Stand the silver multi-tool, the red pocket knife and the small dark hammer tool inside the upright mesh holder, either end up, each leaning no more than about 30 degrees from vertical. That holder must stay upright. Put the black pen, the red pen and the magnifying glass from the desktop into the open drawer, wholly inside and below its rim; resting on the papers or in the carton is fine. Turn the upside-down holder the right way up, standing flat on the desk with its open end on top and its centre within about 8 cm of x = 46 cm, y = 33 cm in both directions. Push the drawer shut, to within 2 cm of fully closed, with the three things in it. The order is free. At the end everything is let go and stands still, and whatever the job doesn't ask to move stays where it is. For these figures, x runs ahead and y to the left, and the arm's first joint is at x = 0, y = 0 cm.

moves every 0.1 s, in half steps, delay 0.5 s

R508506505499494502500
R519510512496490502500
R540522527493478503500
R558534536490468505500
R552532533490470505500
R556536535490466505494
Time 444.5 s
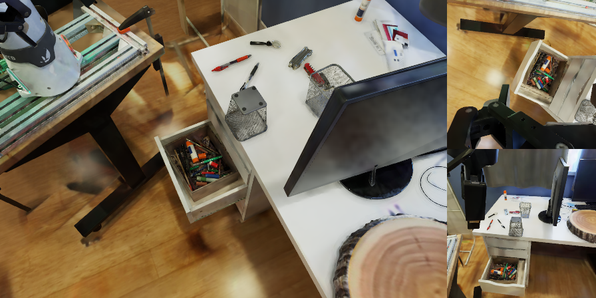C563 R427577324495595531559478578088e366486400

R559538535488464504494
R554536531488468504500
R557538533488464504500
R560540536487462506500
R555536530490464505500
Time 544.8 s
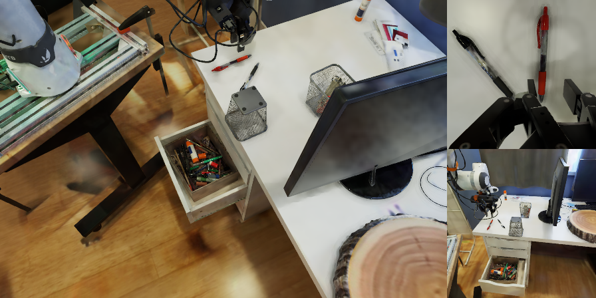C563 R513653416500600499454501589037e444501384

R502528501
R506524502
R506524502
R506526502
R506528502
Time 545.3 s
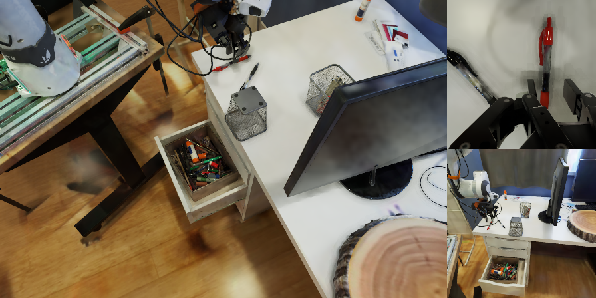C563 R510663415500600499454501589037e449505385

R506524502
R508518503
R508512503
R508508503
R508506503
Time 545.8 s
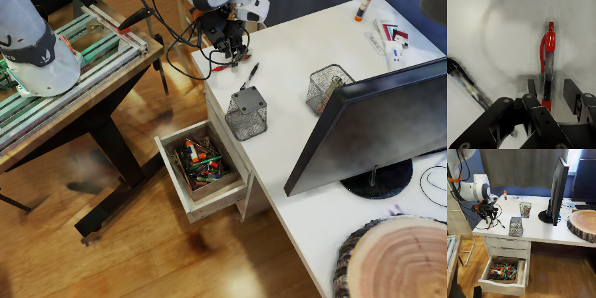C563 R509666414500600499454501589037e451507385

R508506503
R508506503
R506506502
R504506500
R502504501
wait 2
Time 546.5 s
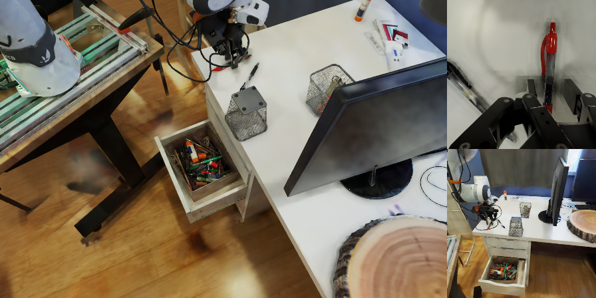C563 R509668414500600500454500589037e452509386

hold
hold
R498498499500502500464
R498498499500502500464
R498498499500500500467
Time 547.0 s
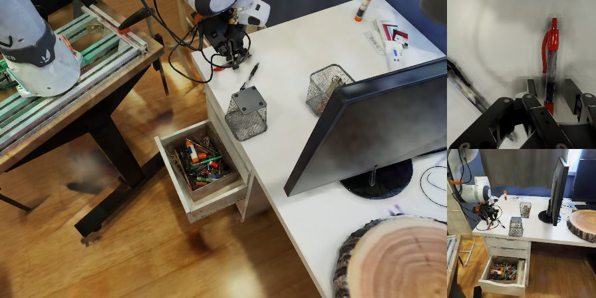C563 R510669415500600500454500589037e453510386

R498500496499500502476
R496500495501500503485
R496500495501500503491
R496500495501500503491
R496500495501500503491
R496500495
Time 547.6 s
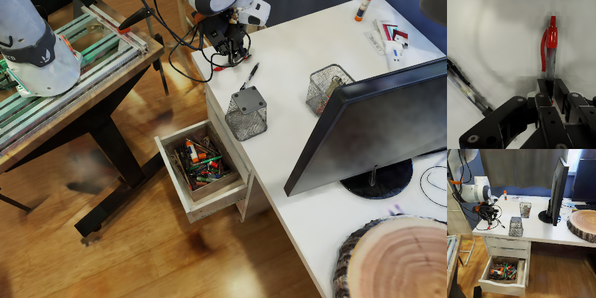C563 R510669415500600500454500589013e453510386

R496500495
R497500498
R496500500
R496474500
R494448501
R476434485500508500491
R458424466500518500491
R449436465500518500491
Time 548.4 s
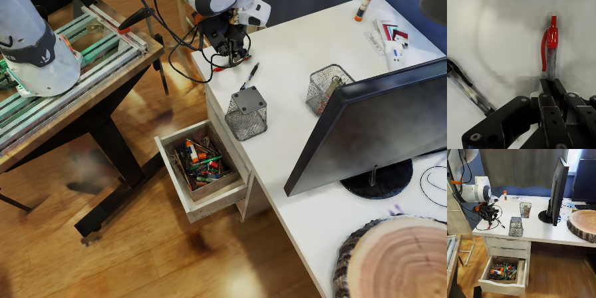C563 R510669414500600500455500589010e453509385

R429452455500526500491
R419466449500532500491
R414476446501536498491
R414480441499538497491
R414480438500540496491
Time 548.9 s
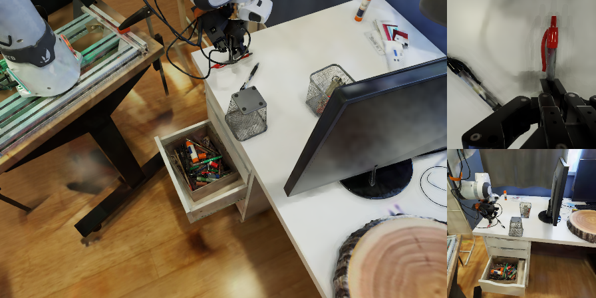C563 R509663412500600500459500591010e450506383

R419478442500540496491
R419476442502540494491
R420476440500542493491
R421476441500540493491
R421480441499542494491
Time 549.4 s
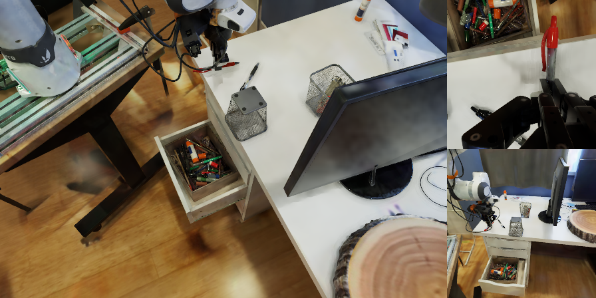C563 R497661402497600500476500597010e443499381

R423484442500544496491
R433486453502540494491
R438498452500542493491
R441508447500546493491
R456508458499538494491
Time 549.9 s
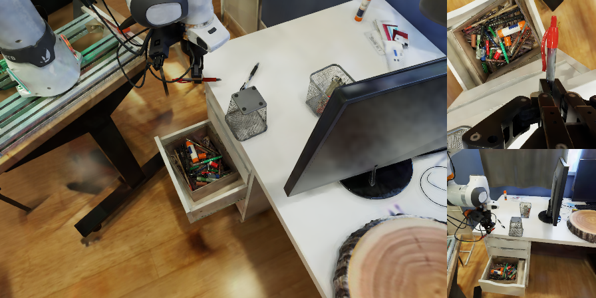C563 R483661390497600500500500600010e438496379

R462524459500540496491
R468542456500546496491
R478538467500538496491
R484554462500538496491
R491566459499542497491
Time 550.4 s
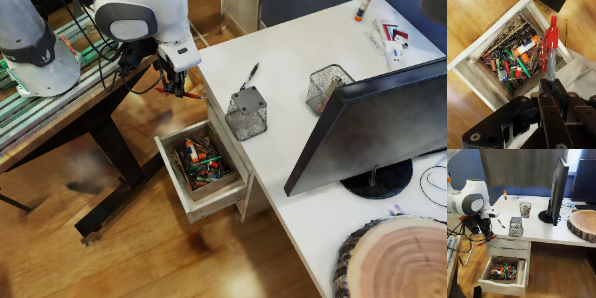C563 R470663378498600500528501596010e437495377

R500562462498538496491
R509574463498538496491
R516584467499538494491
R519586470500538496491
R520594472500536496491
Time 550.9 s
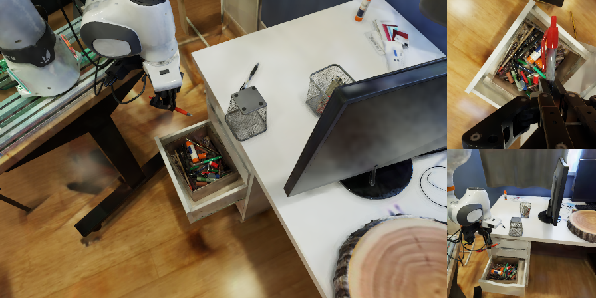C563 R465669372498600500547501588010e443501374

R522600473500536496491
R524600477500534496491
R522602481500530496491
R522604483500528496491
R520604484499526494491e539612480
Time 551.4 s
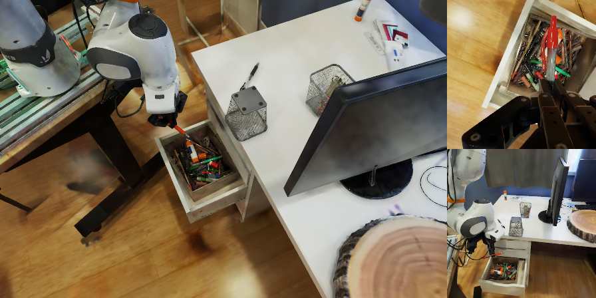C563 R464682365498600500566501575010e455514369

R518606486499524494491e534614484
R517606487499520494491
R517608487499518494491
R515580488499514494491
R514580490499510494491
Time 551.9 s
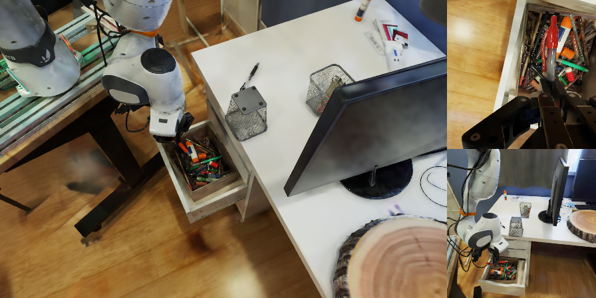C563 R466699361498600501578502562010e463531363

R514582492499510494491
R514592492499508494491
R513574494499508494491
R512574496499506494491
R511568497499506494491
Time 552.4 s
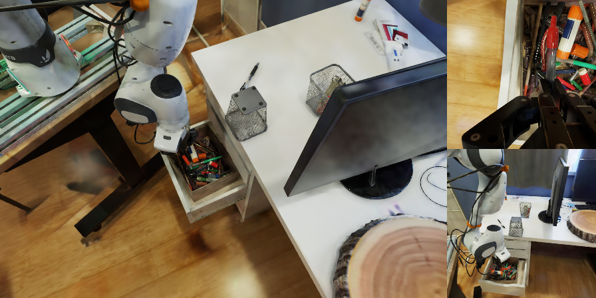C563 R467717359497600500584502554010e468550360

R513564499499504494491
R511558497499504494491
R511550497499504494491
R509540496499504494491
R509532496498504496491
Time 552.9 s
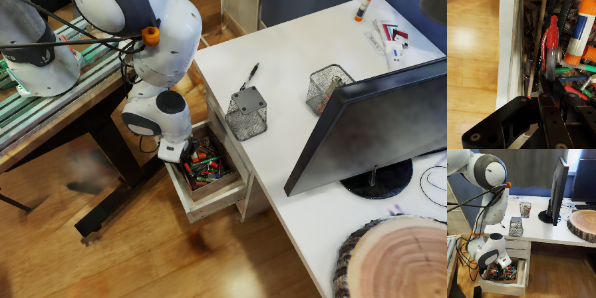C563 R467730358497600500585502552010e468563359

R509526496499504497491
R508522498e494524494
R506522499
R504522498
R502516497
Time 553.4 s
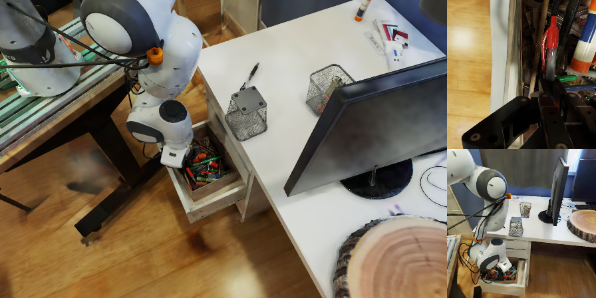C563 R468740358498600500585501552010e468572359

R502512497
R502506497
R502502497
hold
hold
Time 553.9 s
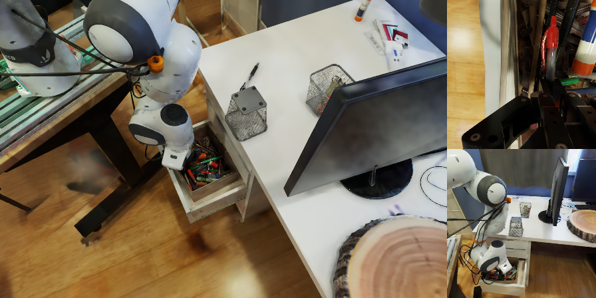C563 R469744358499600500586501550010e467576359

hold
hold
hold
hold
hold
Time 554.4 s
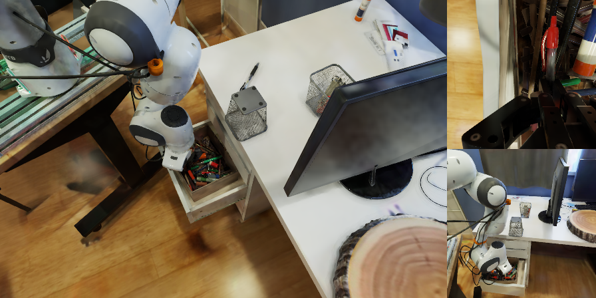C563 R469745358499600500586501550010e467578359

hold
R500498500500502500515
R500498500500502500515
R500496500500500500514
R500494500500500500506
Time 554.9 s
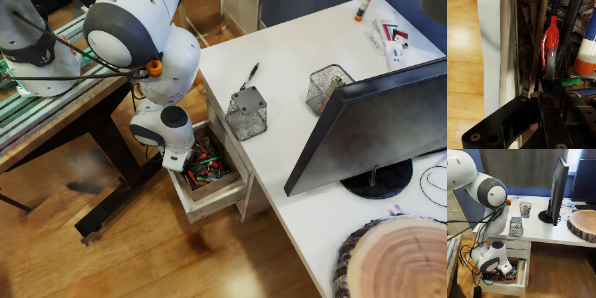C563 R469745358499600500586500551010e467578359

R500480500
R500466500
R500422500
R497378501
R496338502
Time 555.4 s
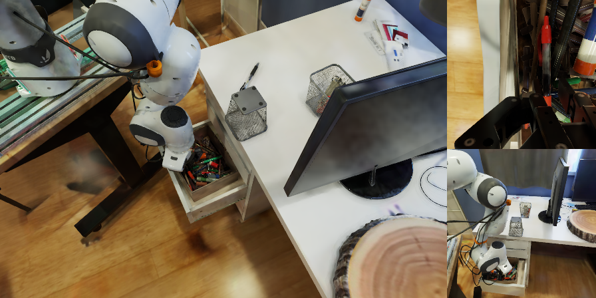C563 R469745358499600500586500550025e467577359

R493312503500502500500
R490348505
R486344510500508500500
R486340515499512502500
R492328521501522503500
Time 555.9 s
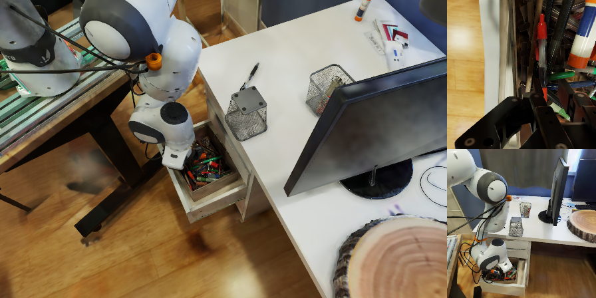C563 R470736357500600500586500550024e467569358

R493362519501520503500
R496352526501526503500
R498346529501536503500
R502330534501544503500
R500364531499536502500
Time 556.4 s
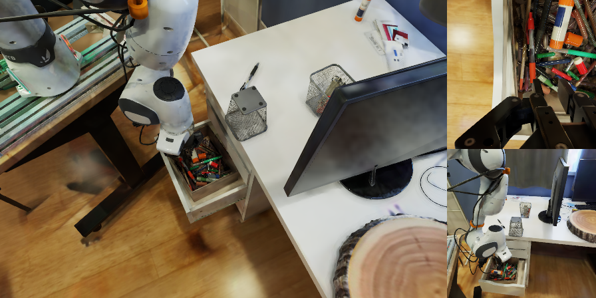C563 R471714358501600500588500548024e467547359

R503356533499538502500
R505352536499542502500
R519346545499548502500
R531340552500550500500
R547350560498550499500
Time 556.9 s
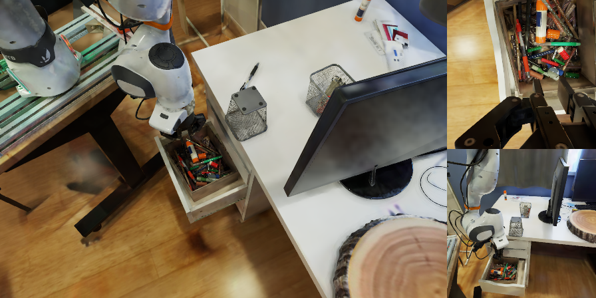C563 R474691361500600501595500532024e459523363

R555362563498550499500e381406600
R560388562498544499512
R565414562499540497512
R565434555499536497510
R570452546498534499500
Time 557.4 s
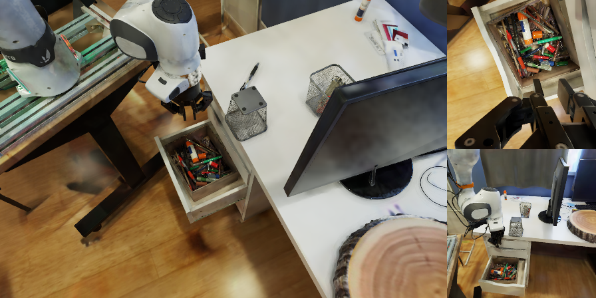C563 R479668367499600501600501508024e444502374

R575462542497532501500
R584468543497530501500
R568476531497522501500
R571482530497522501500
R572486531494524501500
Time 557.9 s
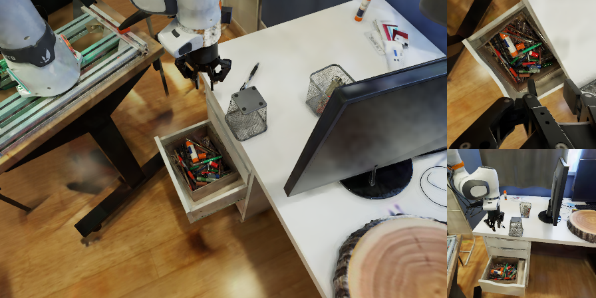C563 R491651378500600501599500486037e431491387

R583486538494526501500
R572490531494522501500
R572498531494520501500
R566504527493520500500
R562506525493520500500
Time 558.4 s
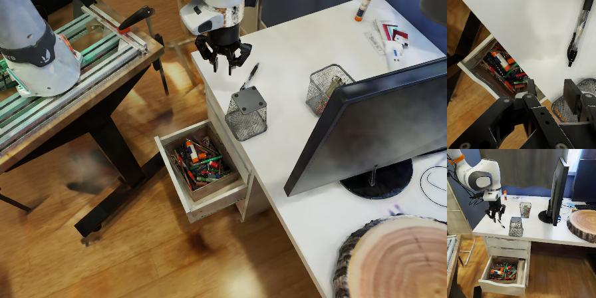C563 R503645387500600503596501473037e431491390

R551506520494516501500
R539516513494512501500
R529522506494510501500
R521526504494510501500
R517526506496510500500
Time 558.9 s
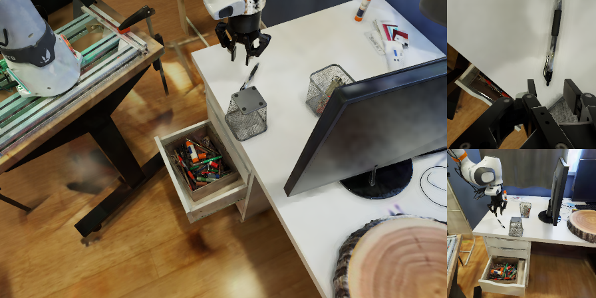C563 R515644394500600503593501463037e435494394

R516522508496510500500
R515516510497508498500
R517514511498508496500
R514516511498508496500
R515516510498508496500
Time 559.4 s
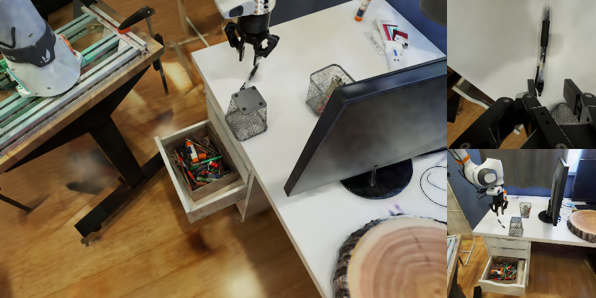C563 R520647395499600501592501460037e439498396

R516512508498508496500
R517508506498506496500
R518504505499506494500
R516500505499506494500
R516500505499506494500
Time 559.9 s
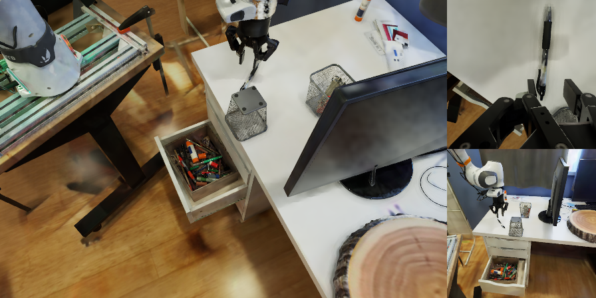C563 R520650396498600501591502459037e441500398

R515500502499506494500
R515500502499506494500
R515500502499506494500
R515500502499506494500
R515500502498506496500
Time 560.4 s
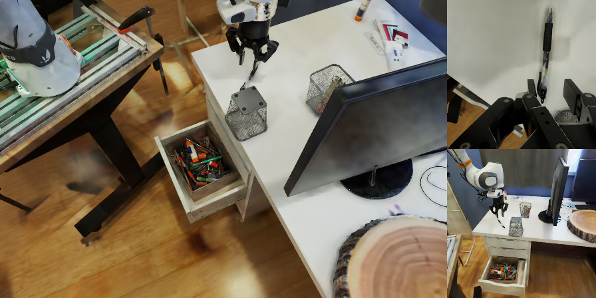C563 R520651396497600501591503459037e442501398

R512500503498506496500
R508502503
R506502502
R503502502
R503500502
R503500502
R503500502
R503500502
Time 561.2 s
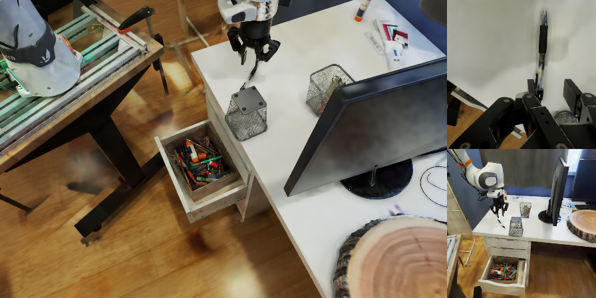C563 R521651397499600501590501457037e442501398

R503500502
hold
hold
hold
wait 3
R500498496
